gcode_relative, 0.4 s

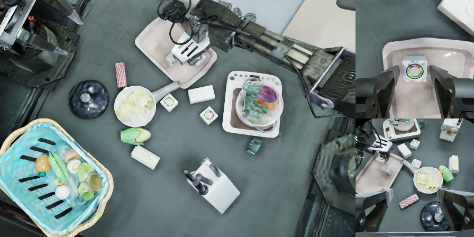R -6 -268 256, -1 72 -70, 100 1 0, 65. L -156 -35 26, -1 0 -100, 92 -39 -1, 46. Camera 153 38 757, -16 -8 -98, -37 93 -1

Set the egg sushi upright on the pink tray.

T2 G91 G1 X1.8 Y0.0 Z35.6 A0.0 B0.0 C0.0 S46.6
